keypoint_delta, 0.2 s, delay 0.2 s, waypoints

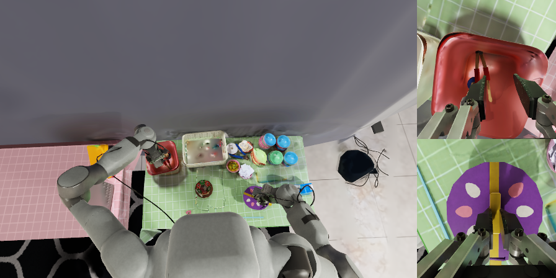R 240 1410 198, -28 95 11, 37 0 93, 12. L -286 1324 374, 2 100 -7, -87 -2 -50, 33. Camera 1486, -1 93 36, 100 1 0

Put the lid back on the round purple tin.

R515500500505500514498500491 L500500499496500499505500502
